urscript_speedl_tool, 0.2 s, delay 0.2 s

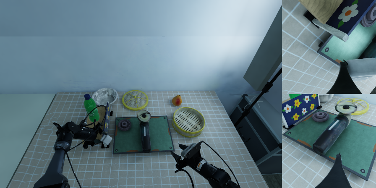R 189 719 325, -54 43 72, 80 0 60, 54. L -203 747 407, 46 83 32, 55 -55 63, 46. Camera 925, 1 71 71, 100 -1 0

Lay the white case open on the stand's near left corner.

speedl(in_tool([0.000, 0.000, 0.000, 0.00, 0.00, 0.00]), a=5) # right
rq_move(113) # right
speedl(in_tool([-0.065, 0.084, 0.075, 0.37, -0.11, 0.51]), a=5) # left
rq_move(255) # left
